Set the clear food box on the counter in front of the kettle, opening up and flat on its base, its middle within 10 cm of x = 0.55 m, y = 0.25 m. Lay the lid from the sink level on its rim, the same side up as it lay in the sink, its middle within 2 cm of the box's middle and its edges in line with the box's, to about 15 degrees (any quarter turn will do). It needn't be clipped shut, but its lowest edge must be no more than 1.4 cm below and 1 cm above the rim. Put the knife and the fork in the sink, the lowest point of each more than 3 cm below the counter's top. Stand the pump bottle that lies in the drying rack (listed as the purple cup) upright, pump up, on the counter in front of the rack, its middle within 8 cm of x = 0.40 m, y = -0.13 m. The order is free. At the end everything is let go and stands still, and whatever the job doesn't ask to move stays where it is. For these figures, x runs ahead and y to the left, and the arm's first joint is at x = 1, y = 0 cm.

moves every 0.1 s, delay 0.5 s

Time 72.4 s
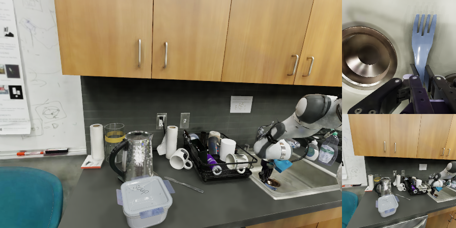C515 R657666477502600500417502444014e641527386

hold
R499481498499500501515
R499462498500500501515
R496448487500499501515
R492438474501497501513
R484437452500496501500
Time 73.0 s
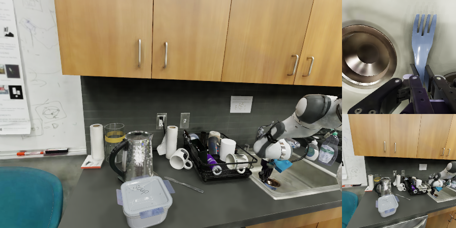C515 R656666477501600500417501444014e641527386

R477439435500496501500
R480455443
R479462444501497500500
R478468447502498499500
R476470448503498499500
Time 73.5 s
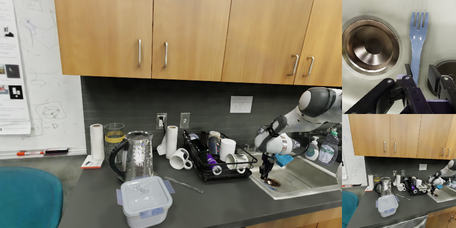C515 R656655477501600502418501443028e641520383

R481475457502498499500
R479473457502498499500
R477472457
R474471454503499499500
R479475461503499499500
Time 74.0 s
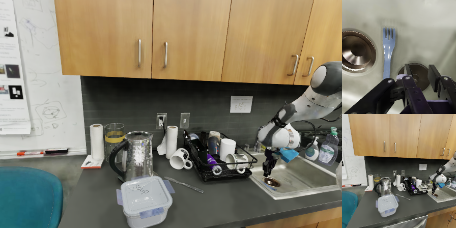C515 R649642463500600501420501440028e639500374

R477474460503500499500
R475474460503500499500
R470473457503500499500
R475477464
R473476464503500499500
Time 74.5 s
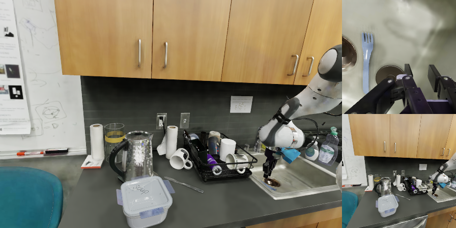C515 R641636451500600502422501437028e635490367

R471476464
R467476461503500499500
R473479467
R471478467503500499500
R469478468503499499500
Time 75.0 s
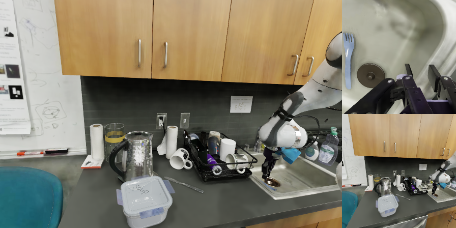C515 R632630440499600503424501434028e631481359

R465478466503499499500
R471481471503500499500
R470481471503500498500
R468480471503500498500
R464480470503499498500
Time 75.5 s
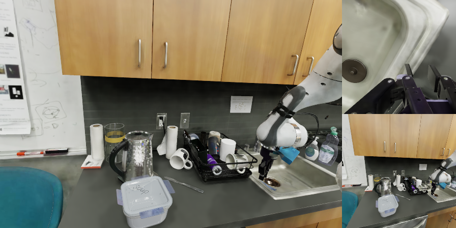C515 R622625431499600503426501432028e625475351

R470482475503500498500
R469482475503500498500
R468483476502500498500
R463483474502499499500
R471485477
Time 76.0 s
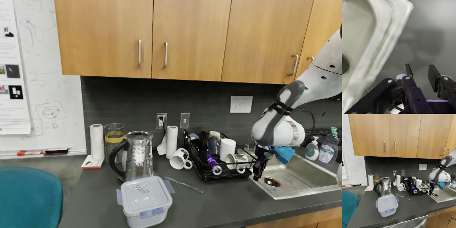C515 R609620423498600503429501430028e620471343

R469485478501499498500
R468485479
R463485480501499498500
R470487483
R468487484501499498500
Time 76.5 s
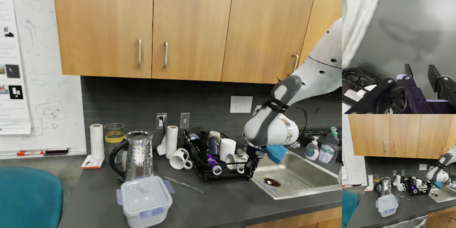C515 R595616417497600504431501427028e614468337

R467488487501499498500
R461488488501499498500
R468489491
R466490495501499498500
R465491498501498497500
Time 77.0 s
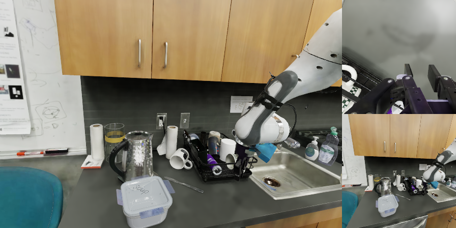C515 R582613412497600504434501425028e610467332

R459492500500498497500
R467494501
R464498504500498498500
R463500508500497498500
R457502511499497498500
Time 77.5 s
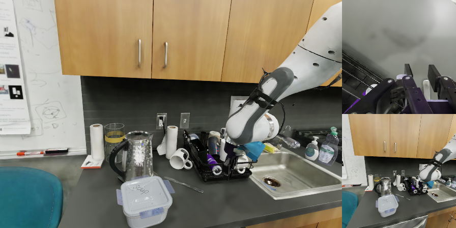C515 R568611409497600504437501422028e607467330

R465503509
R463505513499498499500
R463507517499497499500
R459508520499496498500
R467508517500497498500
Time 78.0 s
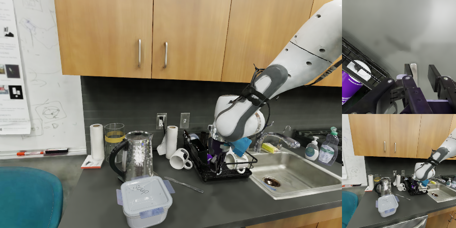C515 R554608409498600504441502419028e606468333

R468513521500497498500
R470517526500497498500
R470519530500497498500
R476517525
R482522522500498498500
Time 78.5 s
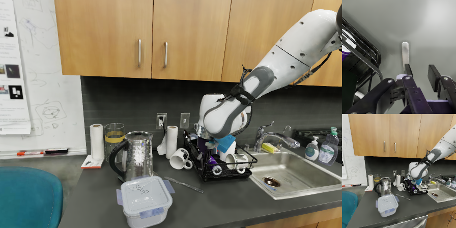C515 R540609414498600502445500416028e604472343

R488524518500498497500
R492524516501498497500
R494521514501498497500
R496518510502499497500
R498515507502500497500
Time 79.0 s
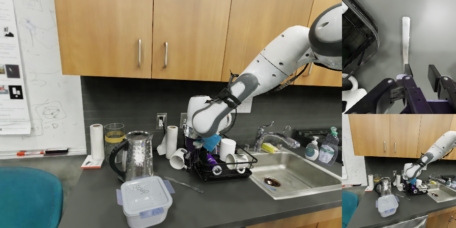C515 R529613421498600500450498413028e601479355

R500513505503500497500
R501512504503500498500
R501511504503501498500
R501511505503501498500
R500510505504501499500
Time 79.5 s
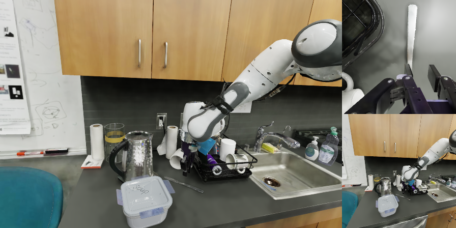C515 R526620424498600498452497412028e599486363

R500508505504501499500
R499505505504501499500
R499503505504501499500
R499502505504501499500
R499502505504501499500
